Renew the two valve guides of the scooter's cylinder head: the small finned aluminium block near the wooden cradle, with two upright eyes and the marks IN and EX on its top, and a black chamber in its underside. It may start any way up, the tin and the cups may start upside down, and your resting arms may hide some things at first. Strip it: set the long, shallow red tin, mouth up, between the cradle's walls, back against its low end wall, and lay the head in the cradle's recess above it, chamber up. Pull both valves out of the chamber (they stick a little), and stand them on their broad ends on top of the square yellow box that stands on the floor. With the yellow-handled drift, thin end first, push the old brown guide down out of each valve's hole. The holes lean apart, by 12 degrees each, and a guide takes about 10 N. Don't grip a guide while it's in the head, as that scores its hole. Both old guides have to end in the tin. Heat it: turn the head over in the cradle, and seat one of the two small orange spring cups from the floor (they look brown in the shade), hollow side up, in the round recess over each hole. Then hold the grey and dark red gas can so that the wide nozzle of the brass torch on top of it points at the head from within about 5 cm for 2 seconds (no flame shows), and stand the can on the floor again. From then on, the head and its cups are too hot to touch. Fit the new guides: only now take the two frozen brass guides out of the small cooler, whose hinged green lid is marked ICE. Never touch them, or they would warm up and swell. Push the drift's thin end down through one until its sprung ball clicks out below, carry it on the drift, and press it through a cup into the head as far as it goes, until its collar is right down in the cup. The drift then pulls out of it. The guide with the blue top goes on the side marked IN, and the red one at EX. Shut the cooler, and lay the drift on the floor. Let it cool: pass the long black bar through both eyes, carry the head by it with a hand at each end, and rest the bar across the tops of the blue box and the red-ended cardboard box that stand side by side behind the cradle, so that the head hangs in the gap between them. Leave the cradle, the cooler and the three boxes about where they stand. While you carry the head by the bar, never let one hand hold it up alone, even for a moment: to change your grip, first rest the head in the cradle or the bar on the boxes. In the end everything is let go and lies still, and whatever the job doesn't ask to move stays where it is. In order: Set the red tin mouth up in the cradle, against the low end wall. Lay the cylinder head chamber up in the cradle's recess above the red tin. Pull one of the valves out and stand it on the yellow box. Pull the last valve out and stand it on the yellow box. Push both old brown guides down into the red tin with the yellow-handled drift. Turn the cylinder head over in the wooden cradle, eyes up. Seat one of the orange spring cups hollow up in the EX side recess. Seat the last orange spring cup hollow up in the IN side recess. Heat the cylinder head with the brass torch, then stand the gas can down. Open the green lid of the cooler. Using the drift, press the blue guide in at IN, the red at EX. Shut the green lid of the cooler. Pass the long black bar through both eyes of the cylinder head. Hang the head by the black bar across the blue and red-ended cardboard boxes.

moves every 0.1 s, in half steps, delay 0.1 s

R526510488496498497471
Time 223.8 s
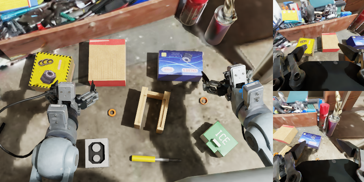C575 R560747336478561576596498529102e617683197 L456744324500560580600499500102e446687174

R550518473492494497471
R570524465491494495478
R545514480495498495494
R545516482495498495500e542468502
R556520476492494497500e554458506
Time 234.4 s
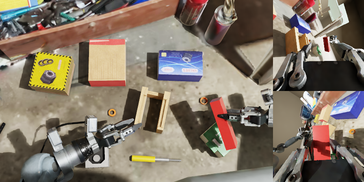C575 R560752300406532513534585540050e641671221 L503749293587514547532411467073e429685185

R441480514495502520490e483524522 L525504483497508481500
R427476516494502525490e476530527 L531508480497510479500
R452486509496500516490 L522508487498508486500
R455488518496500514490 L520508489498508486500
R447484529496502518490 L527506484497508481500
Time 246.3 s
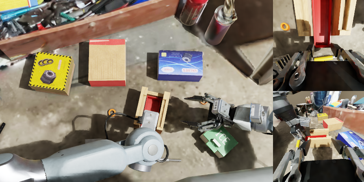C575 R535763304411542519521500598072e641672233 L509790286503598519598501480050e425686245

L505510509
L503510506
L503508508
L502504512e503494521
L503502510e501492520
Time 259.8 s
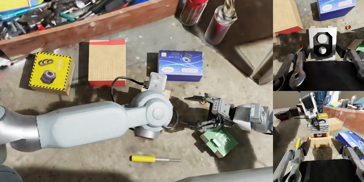C575 R535763304411542519521500598072e641672233 L514764309505596526598500480072e424671268

L501512496e505492511
L500512498
L498516500
L498520498
L497524495
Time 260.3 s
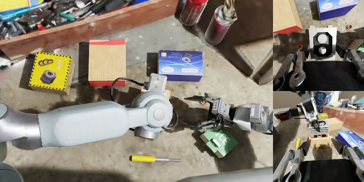C575 R535763304411542519521500598072e641672233 L514766309505596526598500480072e425670269

L499526492
L499518494
L499514494
L499514496
L499514496
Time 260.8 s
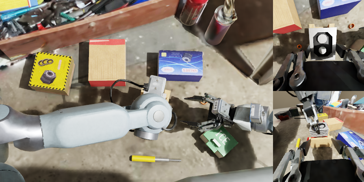C575 R535763304411542519521500598072e641672233 L514770309505596526598500480072e425671269

L501512494
L501510496
L501510494
L499510496
L499510494
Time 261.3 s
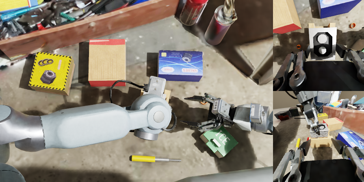C575 R535763304411542519521500598072e641672233 L513771309505596526598500480072e426672268

L499510494
L501512494
L501510496
L499508496
L499508496
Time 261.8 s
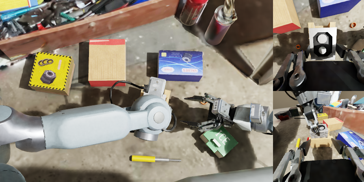C575 R535763304411542519521500598072e641672233 L514772308505596526598500480072e426672268

L499508496
L499508496
L499506496
L496504497
L498502498
hold
R496500487505486493469 L498500498500502500519
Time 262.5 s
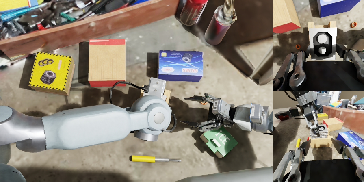C575 R535763304411542519521500598072e641672234 L514773308505596526598500480072e426672268

R489502476510474483469 L498500498500502500519
R485496480510472483469 L497472490498500502517
R482492481510474487485 L496444483498500502506
R488496486508480489492 L503440490
R486496488510478487500 L492442485507506495500
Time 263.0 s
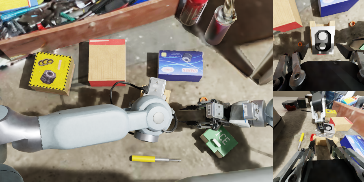C575 R533763299415553504499491600032e642670239 L513765306504597525598501480090e422670267

R484498486510472485500 L477440477511512493500
R485494494507482491500 L481460479507508495500
R484494500507482491500 L475478476511516493500
R483500492510472485500 L455484477519524491500
R476494501512468484500 L435486461520526489500
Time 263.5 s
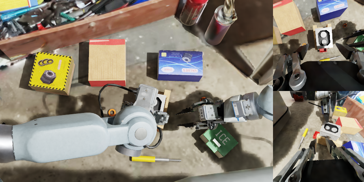C575 R531764296422562493480486597032e641671244 L507757303513593534595498470090e412663262

R473492502512470484500 L441484459520526487500
R473492502512470484500 L439484461520526489500
R473494502512468486500 L439486461520526489500e431432403
R473494504512468486500 L437486463522526489500e441430403
R475496503512468484500 L435490459520524489500
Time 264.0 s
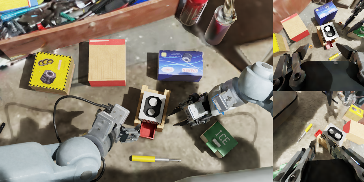C575 R526764296437575480451481585032e636673254 L492752297533581548585497447090e391647241

R475494503512468484500 L435490461519524491500
R473494502512470484500 L430494466519524491500
R481496503507482491500 L453500477511514495500
R482496499507480491500 L473510488
R486500500510474483500 L501502496
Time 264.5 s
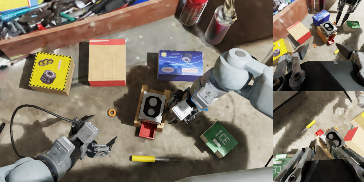C575 R523764296453584474430482570032e628676265 L479749290548570553574500433090e384632225

R471494504512468484500 L501502496
R473494506512468484500 L501502496
R478498511510468483500 L501502496
R478498515510468483500e447484573
R477498521512470484500e447476577
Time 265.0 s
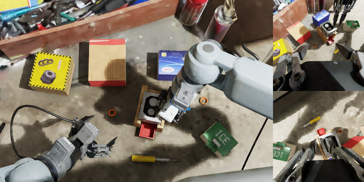C575 R518763297476593473411490545032e616677277 L479749290548570552574500433090e384632224

R483498524510474483500
R485500518508480487500
R490502517507484491500e469472546
R492502513505486493500e475464549
R494500517505486491500
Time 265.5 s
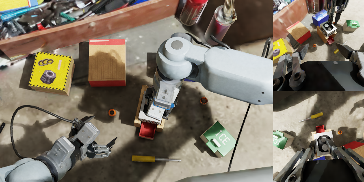C575 R515763302490597477404497528032e605672291 L479749290548570552574500433090e384632224

R492500515505486493500
R490500513505488493500e470470538
R495500507503494494500e481472532
R499498508
hold
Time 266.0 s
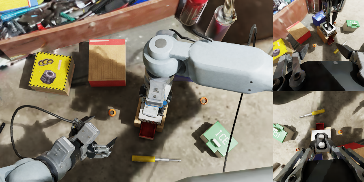C575 R513763304496598479402501521032e600667298 L479749290548570552574500433090e384632224

hold
hold
R496510497500498500500
R495516495
R495520493e494486513
R497518494500498502500e496480518
